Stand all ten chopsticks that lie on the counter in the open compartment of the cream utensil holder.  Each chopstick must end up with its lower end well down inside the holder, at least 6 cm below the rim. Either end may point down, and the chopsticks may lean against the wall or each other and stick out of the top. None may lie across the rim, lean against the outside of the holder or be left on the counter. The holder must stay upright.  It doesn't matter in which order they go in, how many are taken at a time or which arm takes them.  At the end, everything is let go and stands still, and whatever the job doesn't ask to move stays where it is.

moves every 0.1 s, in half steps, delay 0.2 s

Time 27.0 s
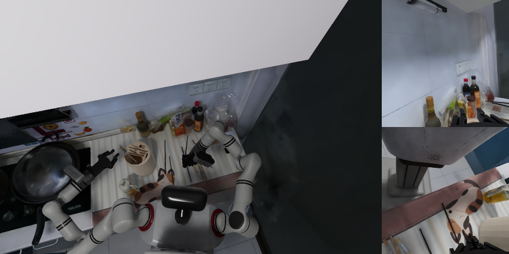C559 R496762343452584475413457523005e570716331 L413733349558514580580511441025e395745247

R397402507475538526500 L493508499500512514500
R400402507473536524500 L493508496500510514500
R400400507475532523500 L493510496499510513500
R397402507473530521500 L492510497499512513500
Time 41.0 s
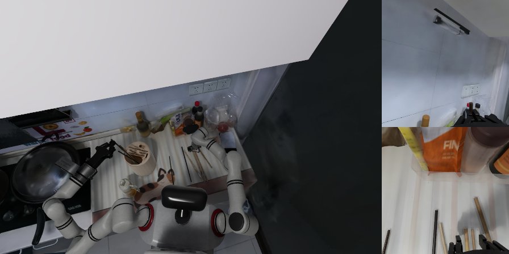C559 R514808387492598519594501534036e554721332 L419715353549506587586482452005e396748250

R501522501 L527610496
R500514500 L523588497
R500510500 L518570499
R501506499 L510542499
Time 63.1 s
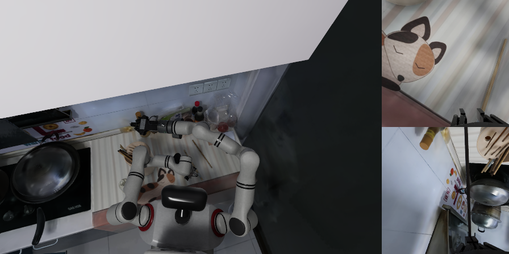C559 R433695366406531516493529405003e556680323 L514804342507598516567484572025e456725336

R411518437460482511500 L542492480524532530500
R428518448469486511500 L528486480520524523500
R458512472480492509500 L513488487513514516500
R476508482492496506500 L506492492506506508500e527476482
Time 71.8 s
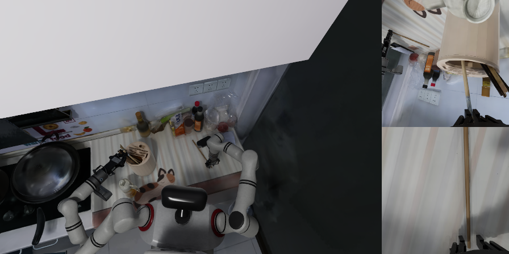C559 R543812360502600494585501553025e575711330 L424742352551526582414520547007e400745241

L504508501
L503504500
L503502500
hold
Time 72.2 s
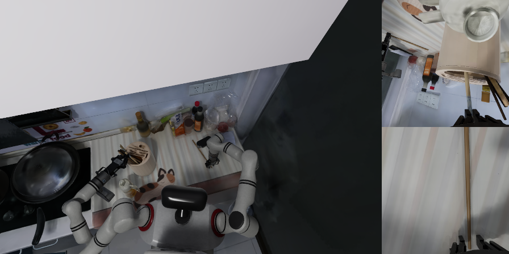C559 R542812360502600494585501553025e575711330 L425746352550526582414520547007e403749241

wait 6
R500502500500500500494 L501500499500500500520
R500502500500500500494 L501498499500500500520
R500502500500500500489 L494492500500498500514
R499504501500500500489 L489486500
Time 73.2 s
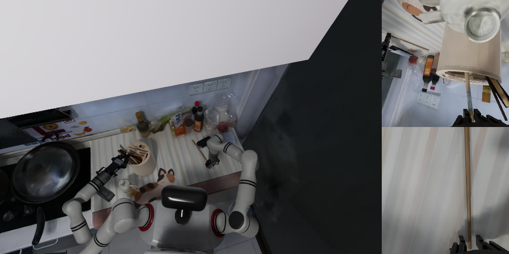C559 R543813360502600494585502553021e575711330 L425746352551526582414519547023e402749241

R499504501500500500491 L479474501499498501500
R500504500500500500493 L469466503
R499482499500500500495 L469466500499496501500
R496462499499500501495 L472468500
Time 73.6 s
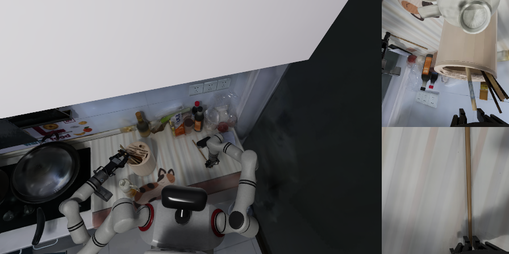C559 R542813360502600494585502553005e574711330 L421742352549527583413519546025e400746241

R472432497497508506500 L475474500499496501500
R452414492496516510500 L477478500
R425404487493524516504 L477482500500496500500
R411402482489530520500e482476501 L480484500
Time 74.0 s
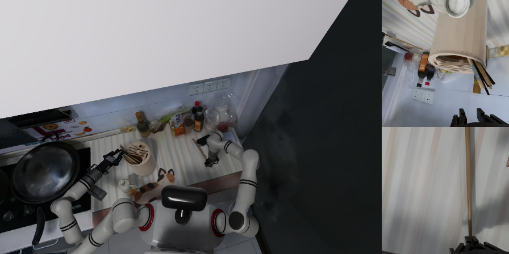C559 R539804358500600491587505549004e574707330 L417737352547528583412519544025e396742242

R400406482486534523500e479484501 L483488500499496501500
R401412480483536523500 L483492500
R394414482482536527500 L483494500499496501500
R391412485482538527500 L484496499
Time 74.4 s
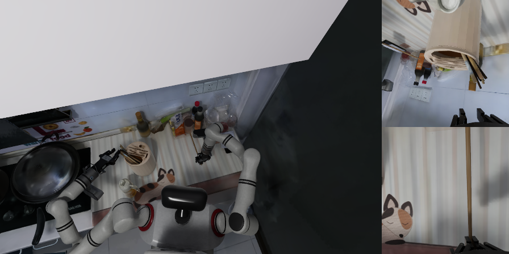C559 R521785355483597484595521525004e571702330 L413734352545529584411519541025e395739242

R394412487479540527500 L484498499499496501500
R394410490477540528500 L484500499
R398410495477542528500 L484502499500496500500e501506501
R398408495476540530500 L484506499499494501500
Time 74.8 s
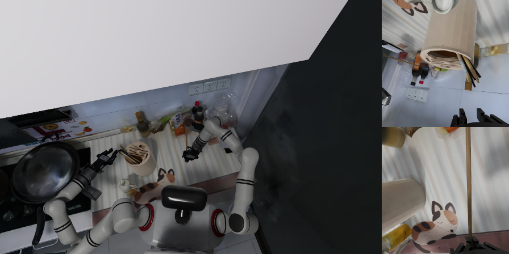C559 R499767352459589479591540490004e567699330 L410734352544530585410519539025e394738242

R401404497475538528500 L486506500
R401404500475538528500 L486506500500496500500
R400404502473536527500e486504503 L484508499499496499500
R402404502470532527500e480504503 L484510499497496500500
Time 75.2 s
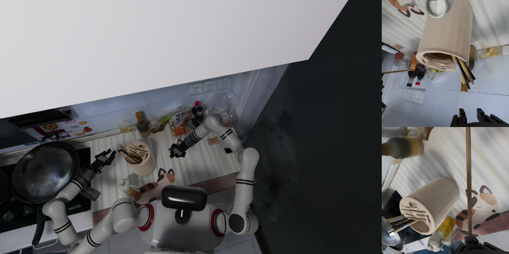C559 R476746352433572481570551450004e565697330 L407736352541531586409518537025e395738241

R401408500469528526500 L484510499
R400406496469528526500 L484510499499496501500
R395406492468526524500 L484510499
R395410492465522524500 L484510499500496500500
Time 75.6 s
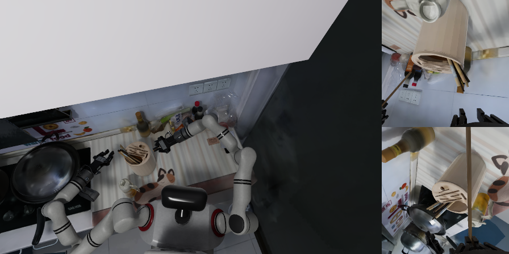C559 R458729353419556484548548426004e561697330 L405737352539532586408518535025e395739241

R390414492462520524500 L482508499499496499500
R388418490460520526500 L482508499497496500500
R390428489458520526500 L482508499499496501500
R393436495455520526500 L482506499499496501500
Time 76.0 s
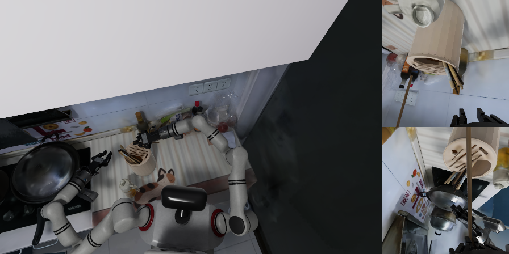C559 R436712352408537487525530408004e551697330 L401739352537533587407518532025e396739241

R414454496462518521500 L484506499
R434468496469514517500 L489504500
R462482499482508510500 L493502499499498499500
R482490499492504506500 L497500500
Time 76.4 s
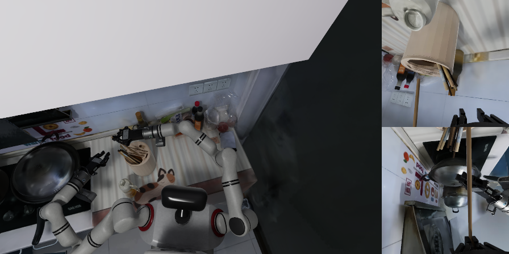C559 R416700352402517494507501400004e541699329 L398740351535534588406518530025e395739241

R493492499
R497496497
hold
hold
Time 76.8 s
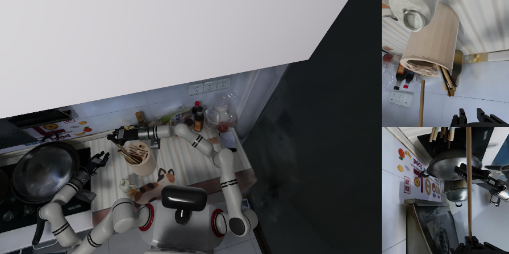C559 R413699352401515495505498400004e540701329 L398741351534534588406518530025e395739241

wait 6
R503516497
R507532499
R516570501
R521598504
R525618503
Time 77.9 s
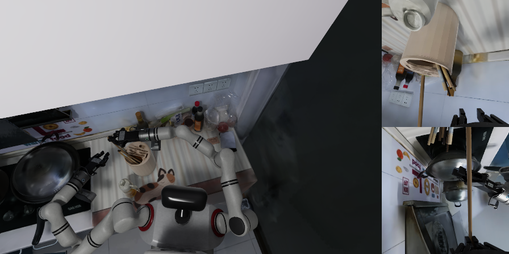C559 R415705351401513494505498400005e543706330 L398741351534534588406519529025e395739241

R525620503
R525620500
R524614499
R520592500
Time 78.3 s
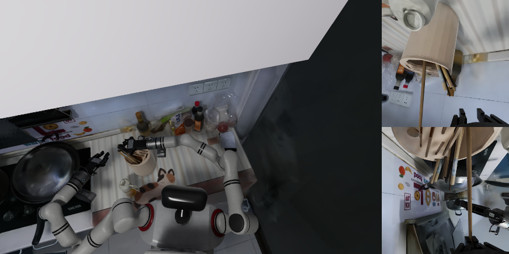C559 R419725352401514495505499400005e548719331 L398741351534534588406519529025e395739241

R516574499
R508544497
R504524499
R501510499
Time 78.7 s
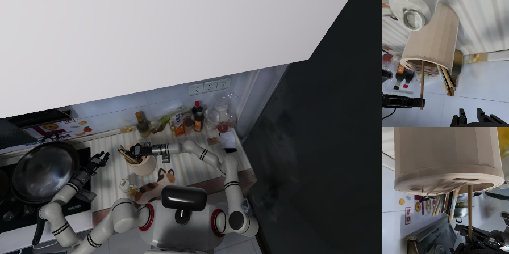C559 R423742352401514495505498400005e551731329 L398741351534534588406519529025e395739241

R500506500
hold
hold
hold
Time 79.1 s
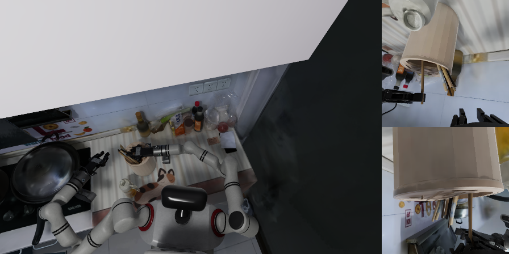C559 R423744351401514495505497400005e552732329 L398741351534534588406519529025e395739241

hold
R501500499499500499522
R501500499499500499522
R504486501500500500516
R510476501
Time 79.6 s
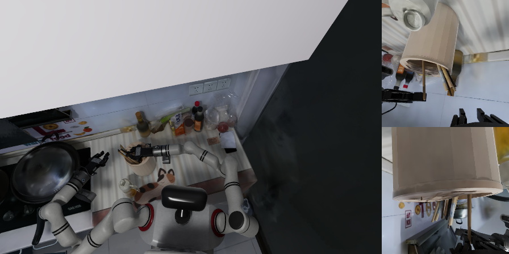C559 R423744351401514495505496400023e552731329 L398741351534534588406519529025e395739241

R525452506
R538436507
R564456510
R582490508503500500500
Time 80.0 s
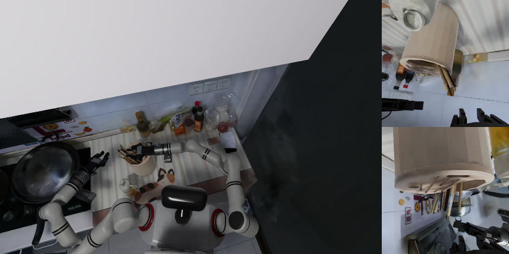C559 R427737351401514494505495400026e556729330 L398741351534534588406519529025e395739241

R578504513
R561498510
R535492504
R520496506
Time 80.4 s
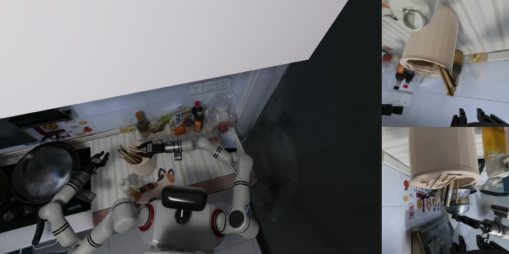C559 R442734352401514494506497400026e568726330 L398741351534534588406519529025e395739241

R507496501
R504496501
hold
hold
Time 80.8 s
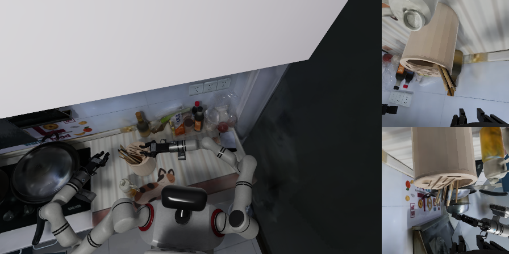C559 R444733353401514494505497400026e571726329 L398741351534534588406519529025e395739241

hold
hold
hold
hold
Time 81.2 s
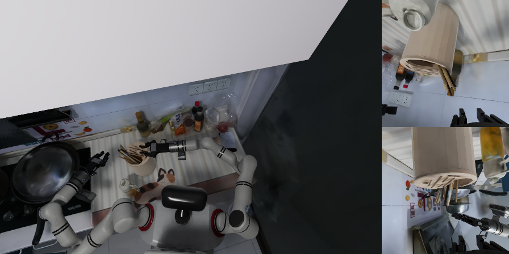C559 R444733353401514494505497400026e572726329 L398741351534534588406519529025e395739241

hold
hold
hold
hold
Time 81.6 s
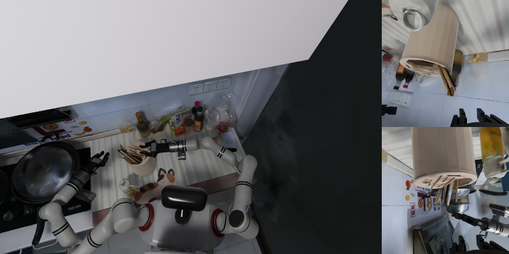C559 R444733353401514494505497400026e572726329 L398741351534534588406519529025e395739241

hold
hold
hold
hold
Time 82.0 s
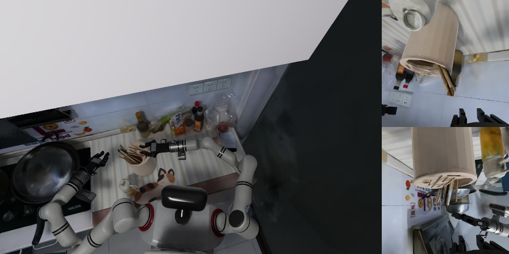C559 R444733353401514494505497400026e572726329 L398741351534534588406519529025e395739241

done
